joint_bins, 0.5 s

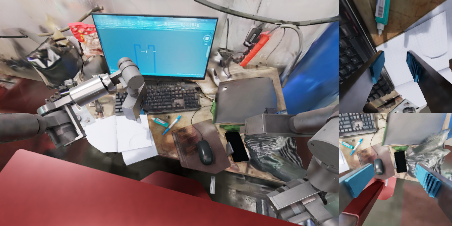R joints 140 -105 53 111 16 -140 -139, 332 -201 259, 34 8 -94, 21 -98 0, 74. L joints -121 -86 139 -79 -29 98 42, 391 236 58, -6 -4 -100, -100 0 6, 40. Torso joints 194. Base. Head 15 60. Camera 55 20 724, 50 11 -86, 24 -97 1

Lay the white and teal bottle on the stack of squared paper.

128 128 128 128 128 128 128 255 113 79 157 189 145 102 151 134 128 128 128 128 128 128
